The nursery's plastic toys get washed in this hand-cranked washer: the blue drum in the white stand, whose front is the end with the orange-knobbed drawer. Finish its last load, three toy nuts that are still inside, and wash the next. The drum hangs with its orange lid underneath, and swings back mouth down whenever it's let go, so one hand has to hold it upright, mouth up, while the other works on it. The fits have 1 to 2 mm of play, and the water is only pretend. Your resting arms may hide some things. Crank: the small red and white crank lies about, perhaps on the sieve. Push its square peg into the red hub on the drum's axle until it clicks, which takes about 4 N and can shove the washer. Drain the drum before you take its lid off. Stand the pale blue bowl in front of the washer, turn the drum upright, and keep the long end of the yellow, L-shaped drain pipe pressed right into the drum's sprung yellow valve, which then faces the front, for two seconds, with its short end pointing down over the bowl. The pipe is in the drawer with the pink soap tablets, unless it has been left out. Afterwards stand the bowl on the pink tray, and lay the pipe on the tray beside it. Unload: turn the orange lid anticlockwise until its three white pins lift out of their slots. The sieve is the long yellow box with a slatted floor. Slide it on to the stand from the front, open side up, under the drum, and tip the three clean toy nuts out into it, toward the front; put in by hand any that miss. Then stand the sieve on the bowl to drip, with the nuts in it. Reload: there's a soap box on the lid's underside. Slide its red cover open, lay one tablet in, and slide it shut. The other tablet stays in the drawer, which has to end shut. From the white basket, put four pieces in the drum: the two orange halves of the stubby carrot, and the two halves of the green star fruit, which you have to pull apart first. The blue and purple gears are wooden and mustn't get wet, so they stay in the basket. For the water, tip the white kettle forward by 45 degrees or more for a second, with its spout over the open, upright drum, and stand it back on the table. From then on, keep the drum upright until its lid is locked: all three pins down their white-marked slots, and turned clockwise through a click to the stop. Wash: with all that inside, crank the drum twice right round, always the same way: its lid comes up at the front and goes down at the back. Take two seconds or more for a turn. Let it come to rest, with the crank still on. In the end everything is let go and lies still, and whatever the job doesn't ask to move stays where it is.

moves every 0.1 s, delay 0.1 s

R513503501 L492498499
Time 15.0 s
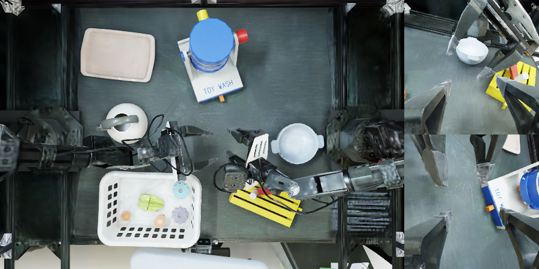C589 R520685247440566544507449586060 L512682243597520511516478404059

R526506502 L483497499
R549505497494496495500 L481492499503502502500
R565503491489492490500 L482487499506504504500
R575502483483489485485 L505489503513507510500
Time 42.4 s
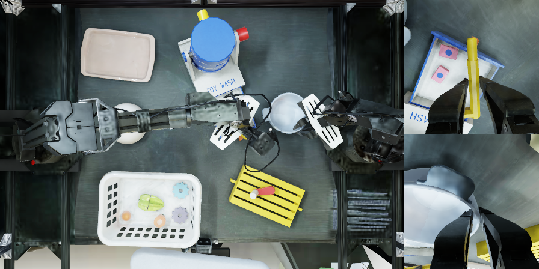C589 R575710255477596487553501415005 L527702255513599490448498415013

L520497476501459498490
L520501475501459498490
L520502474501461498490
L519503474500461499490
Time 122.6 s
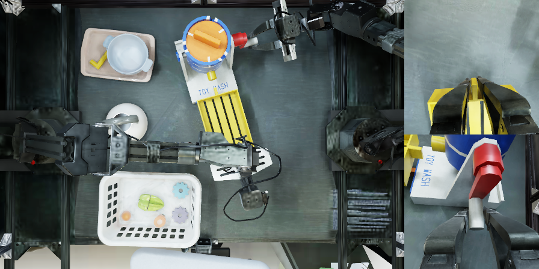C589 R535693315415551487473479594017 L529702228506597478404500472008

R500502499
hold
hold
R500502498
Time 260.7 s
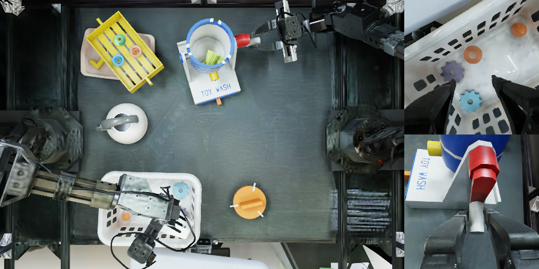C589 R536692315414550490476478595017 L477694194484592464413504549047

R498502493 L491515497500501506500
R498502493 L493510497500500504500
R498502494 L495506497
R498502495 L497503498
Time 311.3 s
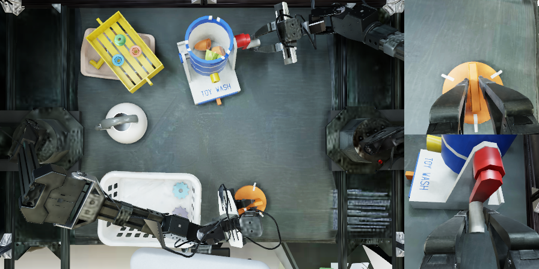C589 R536693313414550489475478594017 L542702201575564516522500402012

L497469502
L496447504499499500490
L496423514498498497490
L496406522497498494490
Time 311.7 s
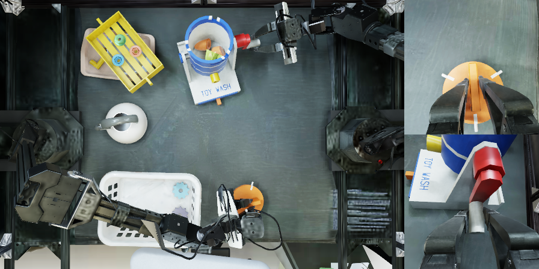C589 R536693313414550489475478594017 L539695202572567517522502402012

L494408537497497493490
L491413548497497493490
L488423557497497494490
L484433561498498495490
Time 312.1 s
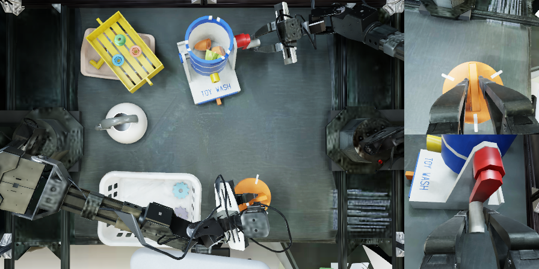C589 R536693313414550489475478594017 L537668216575564517524498403012

L482442566498498496490
L482450569498498496490
L482461572498498496490
L482469575498498496490
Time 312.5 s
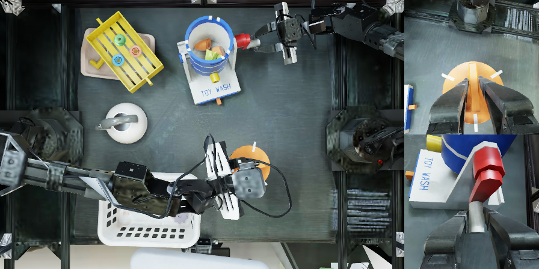C589 R536693313414550489475478594017 L531653239576562518525497403012

L482475576498498496490
L482478577498498496490
L481481574498499496490
L480483573498498496490
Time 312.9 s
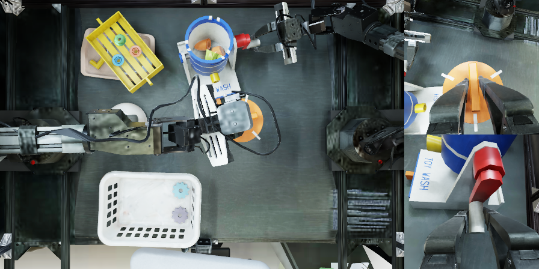C589 R536693313414550489475478594017 L525648266577561518526496404012

L478483570498498496490
L476482568498498496490
L474483567498498496490
L472487566498498497490
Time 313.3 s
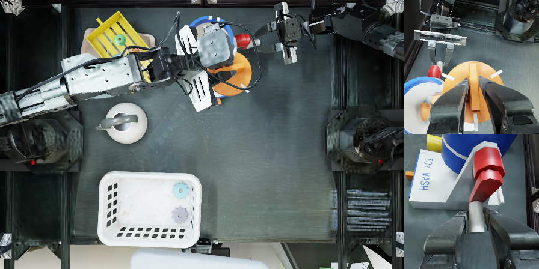C589 R536693313414550489475478594017 L517645291578560519527495404012

L476494555498499496490
L481500544499499496490
L490507523499499497490
L497515506
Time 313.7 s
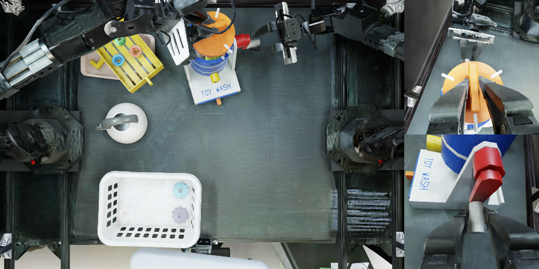C589 R536693313414550489475478594017 L509645308579558520529493404012

L501512499
L501506498
L501503498
L501502499
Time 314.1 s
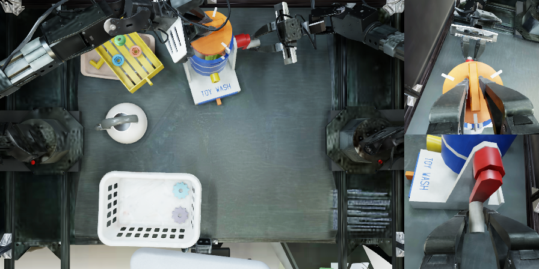C589 R536693313414550489475478594017 L509647308580557519529493404012

L501503499
L501501498
hold
hold
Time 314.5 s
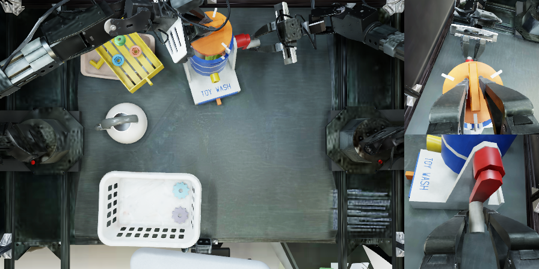C589 R536693313414550489475478594017 L509648308580557519528492404012

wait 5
L500503500
L500506500499501501490
L500508502
L499510501
L499508501500499498490
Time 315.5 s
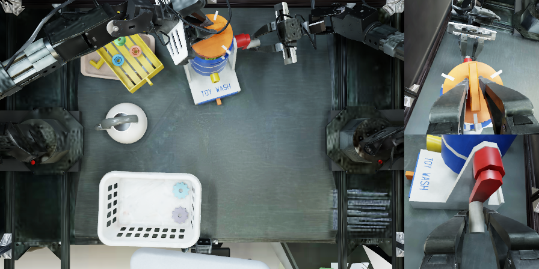C589 R536693313414550489475478594017 L510650307580558518527492404012

L500507501500499496490
L499503503501499495490
L499499502501499495490
L498497503500499496490
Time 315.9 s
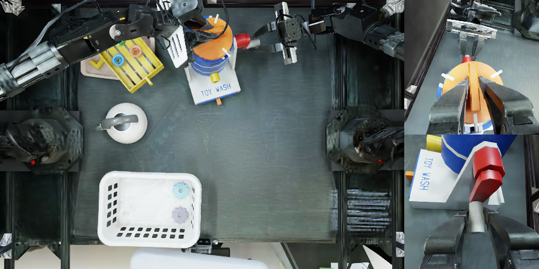C589 R536693314414550489475478595017 L510653307582555518527492404012

L499496502
L499495502
L498496503
L499495503
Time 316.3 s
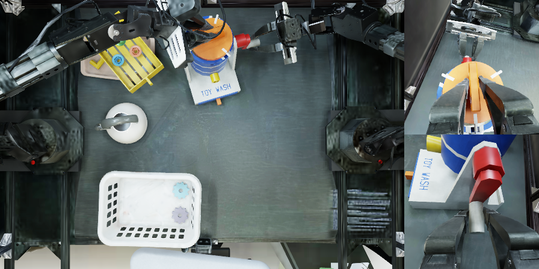C589 R536693314414550489476478595017 L510654307582554518527491404012

L499496502
L499496502
L499496502
L499495502
L499495502
L499495501
L499496501
hold
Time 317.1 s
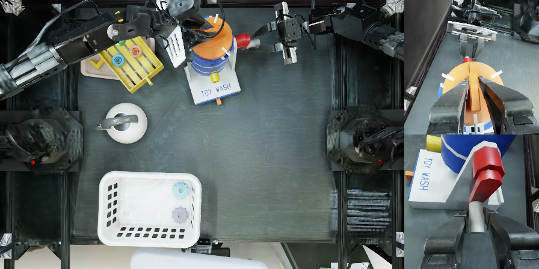C589 R536693314414550489475478595017 L509652308583553519527491404012

hold
hold
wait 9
L501502499501499500490
L501503499502499500490
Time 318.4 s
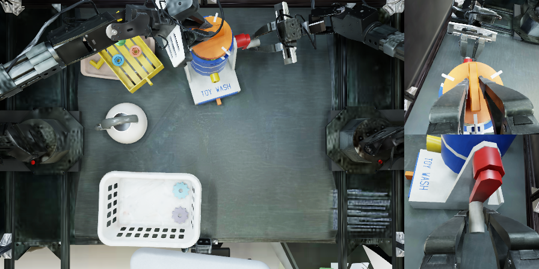C589 R536693314414550489475478595017 L509652308583553519528492404012

L501505498
L500507498
L500507497
L500507498
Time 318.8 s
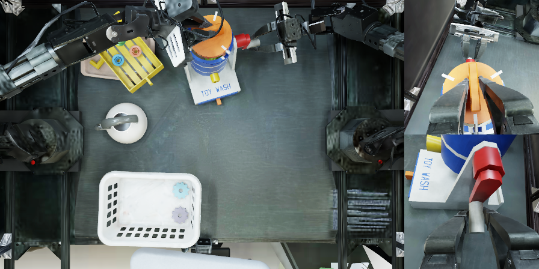C589 R536693314414550489475478595017 L509653308583552521528493404012

L499507497
L498506496
L498507496
L497506496
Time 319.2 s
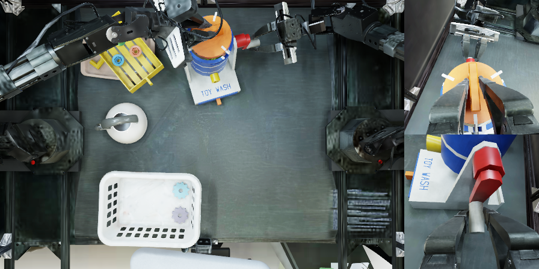C589 R536693313414550489475478594017 L509653308583552521528493404012

L498506497
L499505496
L500506497499500503490
L501509498499500505490
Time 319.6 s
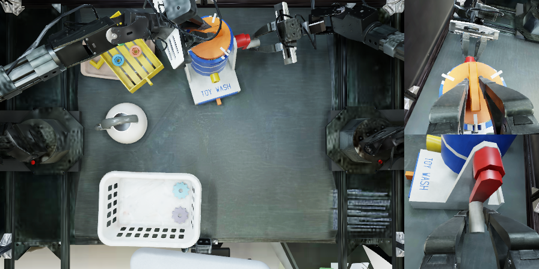C589 R536693313414550489475478594017 L508655308582553521528493404012

L503508498498500505490
L504510500498500505490
L504508499499500504490
L503508499499501503490
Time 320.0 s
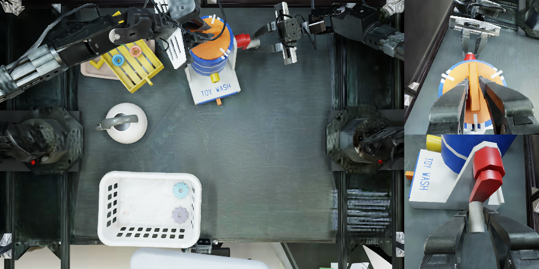C589 R536693313414550489475478594017 L509655308580557520529493405012

L502508499
L502506499
L502507499
L502506499
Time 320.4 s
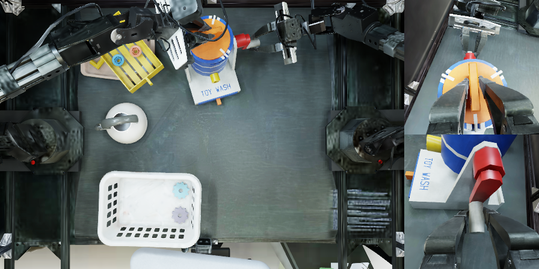C589 R536693313414550489475478594017 L509656307579558520529493404012

L501504500
L501502500
hold
L502502499
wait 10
L500502499
L501505499499500501490
L501507499
L501508499
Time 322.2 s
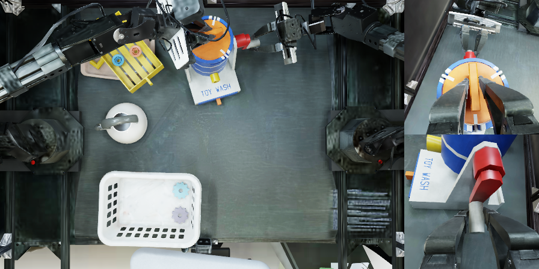C589 R536693313414550489475478594017 L510657308579558519529493405012

L500507499
L499508499
L500506498
L499507498
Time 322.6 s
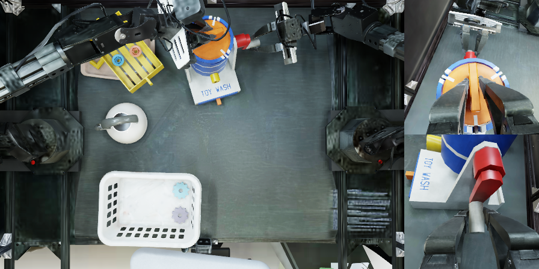C589 R536693313414550489475479594017 L510658308579558519529493405012

L499506498499503500490
L499506497499507501490
L499506497499512501490
L499507496499516501490
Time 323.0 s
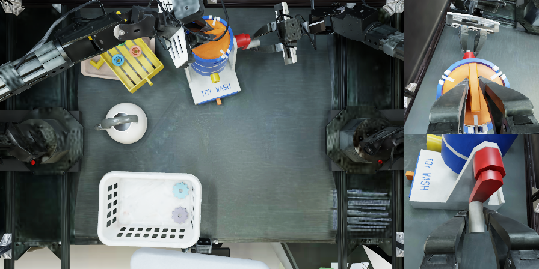C589 R536693313414550489475479594017 L510658308581558514522493403012

L499505496499518500490
L500506496498518501490
L500505495499519501490
L499506496499519501490
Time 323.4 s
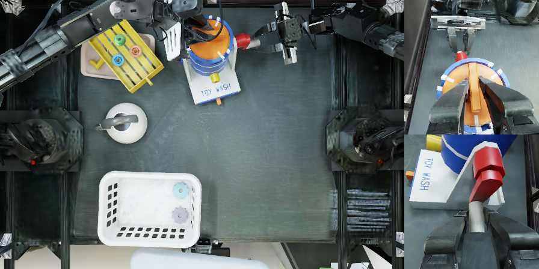C589 R536693313414550489475479594017 L510658307582557497501493400012

L499506496499520500490
L499506496499520500490
L498505497500519500490
L499506495500520501490
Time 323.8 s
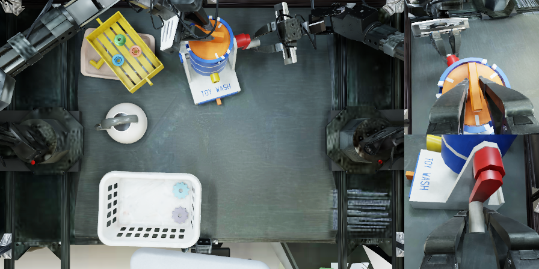C589 R536693313414550489475479595017 L510658307580556478478493403012

L499505496501520501490
L498504497500520500490
L498505497500519500490
L498505496500519500490
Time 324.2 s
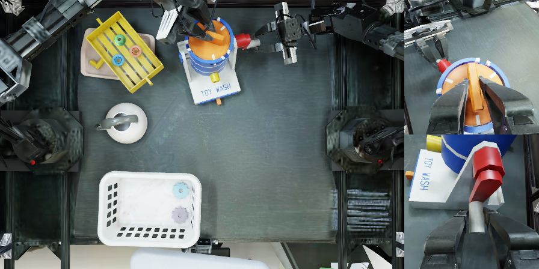C589 R536693313414550489475479595017 L510658306573556461457493410012

L498505497501516500490
L498505498501514500490
L498505499501509500490
L498505498501505500490
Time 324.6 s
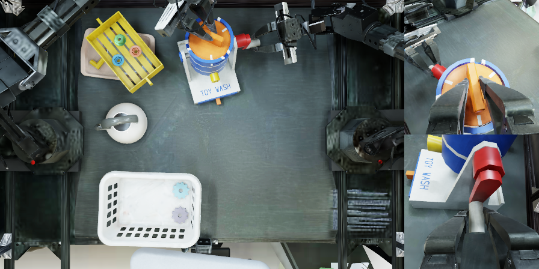C589 R536693313414550489475479594017 L510658306567555450445493417012

L498505498501503500490
L498505497502503500490
L498505497502503501490
L498504497501503500490
L498505497502503500490
L498505497502503501490
L498505497501503501490
L498505497
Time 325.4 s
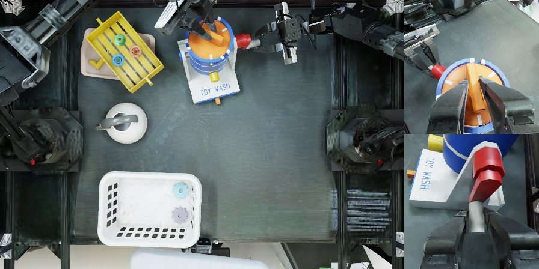C589 R536693313414550489475479594017 L510658306567555450444493417012

L498505497
L498504497
L498504497
L498504497
L498505498
L498505497
L498505497501502500521
L498504497502502500521
L498504497500502501516
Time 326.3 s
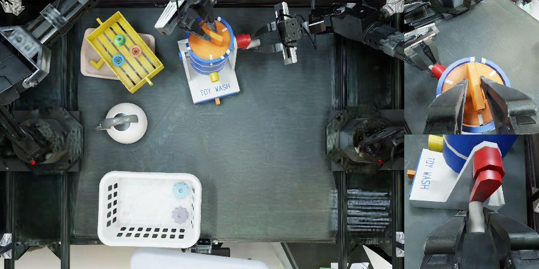C589 R536693313414550489475479595017 L510660307566556450443494418030

L498498497
L489489505
L481480513
L474461522
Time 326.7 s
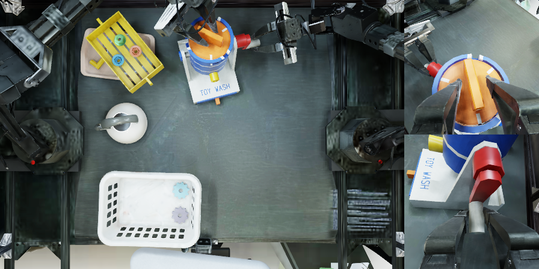C589 R536693313414550489475479595017 L508660306563557447441492420032

L469446528501498498500
R501500497 L475449522502498498500
R501499494 L482458514502499498500
R504497487 L491472506502500498500
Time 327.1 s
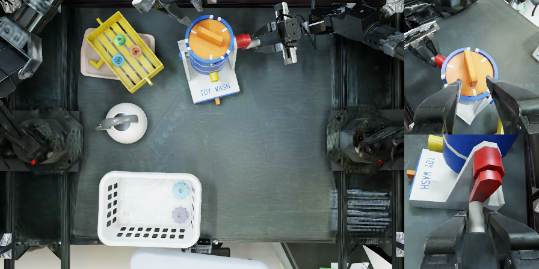C589 R536693313414550489476479595017 L499646314564557449442492419032

R505494480 L496483502
R507489477 L498490502
R506485476 L498493503
R506480480 L500494502
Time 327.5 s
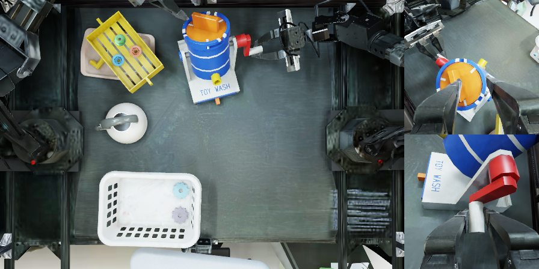C589 R538690306414550489476478595017 L498643314564557448441493419032

R505476483 L499495502
R504472490 L498497502
R503471494
R501470502 L499498501
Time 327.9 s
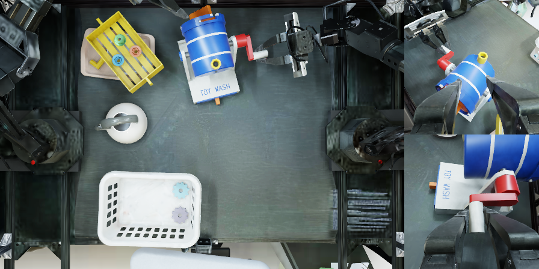C589 R540682303414550490477480595017 L498642314565556449442493419032

R500469508
R497470515
R496470521502499502490
R494475527502500502490
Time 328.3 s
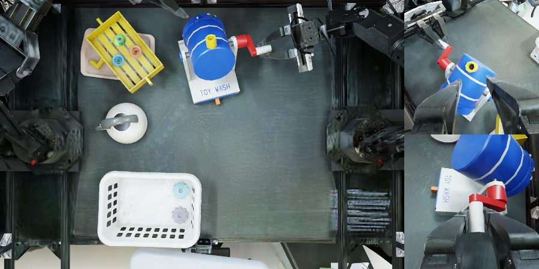C589 R539674305415551488474480595017 L498642314565556449442493419032

R493480530
R493490525
R495498519
R496500510
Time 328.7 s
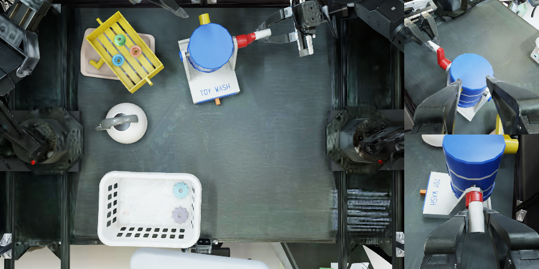C589 R538670313414550489475479595017 L498642314565556449442493419032

R497500505
R498500501
hold
hold
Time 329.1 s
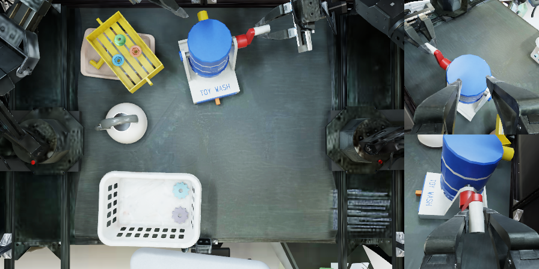C589 R537670314414550489476479595017 L498642314565556449442493419032

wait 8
R498500500
hold
R498500504
R497501507
R495502515
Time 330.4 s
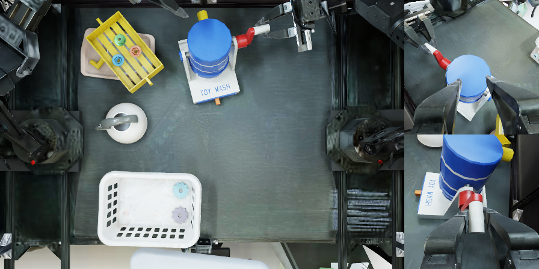C589 R537670315414550489476479595017 L498642314565556449442493419032

R494505521
R493512524
R493516524
R494521519
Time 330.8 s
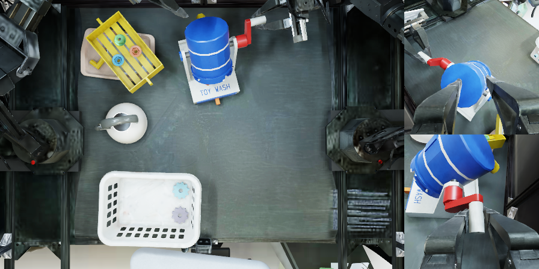C589 R535675323414551489476480595017 L498642314565556449442493419032

R495525515
R497526508
R498525502
R500524496500502503490
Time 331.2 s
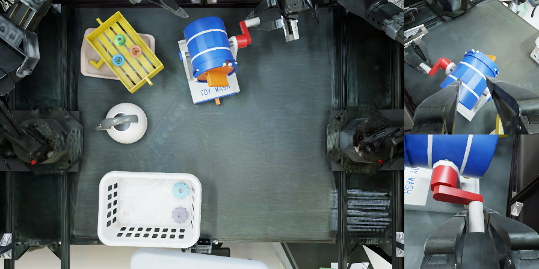C589 R534686324415551486472479594017 L498642314565556449442493419032

R501524491500502502490
R504520484
R506518478
R507512474
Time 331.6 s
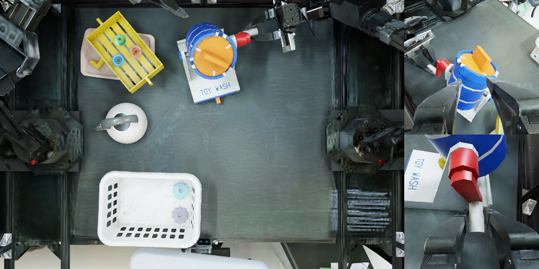C589 R535692319414549488474478594017 L498642314565556449442493419032

R508509469
R508501467
R509495466
R509488469
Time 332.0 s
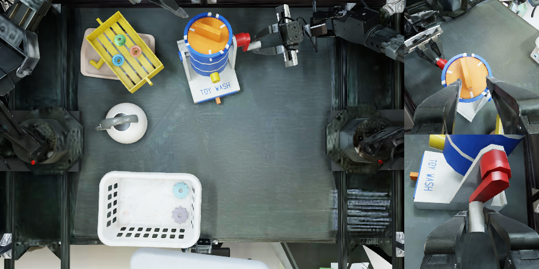C589 R537691310413549490476477594017 L498642314565556449442493419032

R508481472
R507476480
R506473485
R504470493
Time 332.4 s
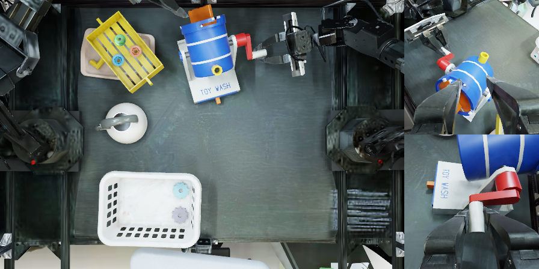C589 R539683303414549490477479595017 L498642314565556449442493419032

R502468500
R498468510
R496467517
R495471526
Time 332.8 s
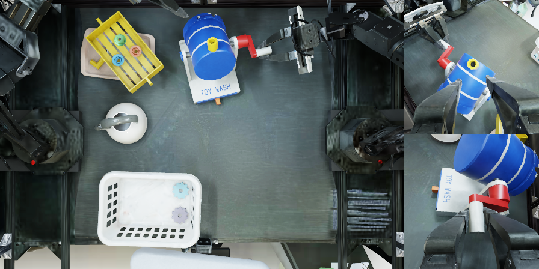C589 R540675304415551487474481595017 L498642314565556449442493419032

R493475532502501502490
R492484536
R491492538
R491502536
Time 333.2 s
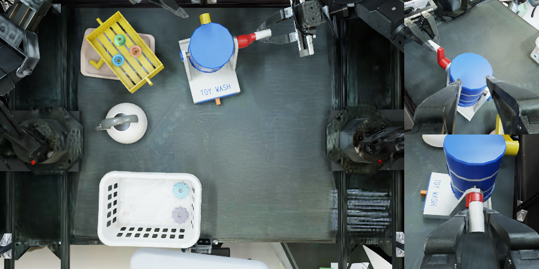C589 R537670315415551488475479595017 L498642314565556449442493419032

R492509533
R492516528
R493521523
R495523516
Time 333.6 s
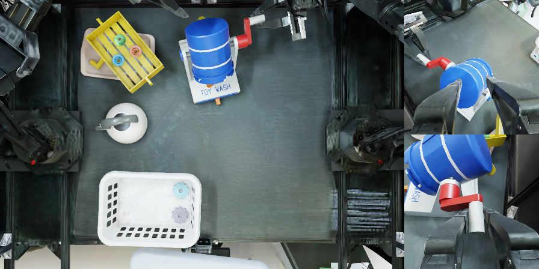C589 R535677324415551488475481595017 L498642314565556449442493419032

R495525510
R497523504502500503490
R498525498
R500523490500502502490
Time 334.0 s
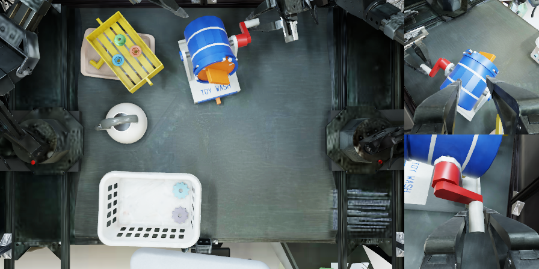C589 R534688324415551486472478594017 L498642314565556449442493419032

R502522485500503501490
R504518479499503501490
R506515475
R507509470
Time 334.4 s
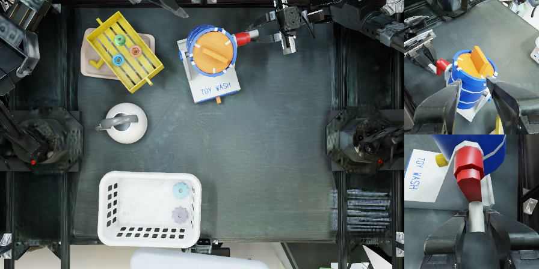C589 R535692318413548489475478594017 L498642314565556449442493419032

R508504466
R508496466
R508489467
R507483470
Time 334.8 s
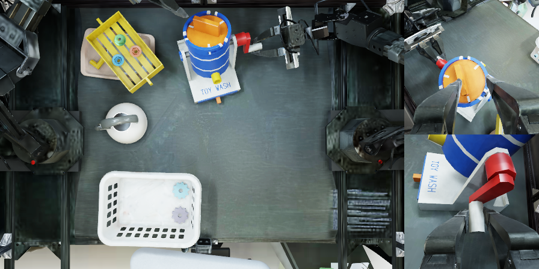C589 R538690308413548490477477595017 L498642314565556449442493419032

R507478475
R506473483
R504472488
R501469497
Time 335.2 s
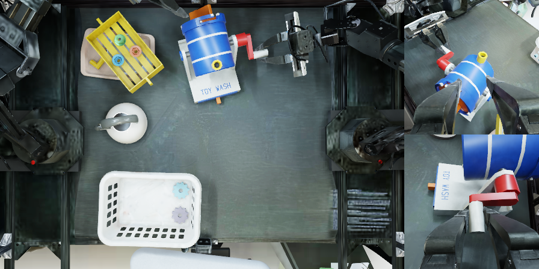C589 R540682303414550490478479595017 L498642314565556449442493419032

R499467506
R496467515
R495468523
R493474529502499502490
